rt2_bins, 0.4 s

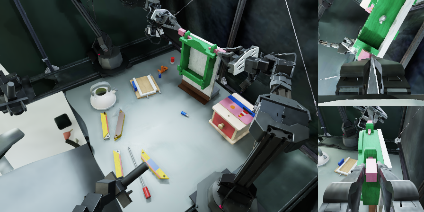R 261 -91 317, -14 96 -25, 99 15 0, 15. L 232 142 312, 18 -94 -28, 82 31 -48, 0. Camera -311 -529 794, 35 55 -76, 84 -55 -1

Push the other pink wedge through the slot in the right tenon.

0 133 122 128 128 126 125 54 133 131 126 130 125 130 255
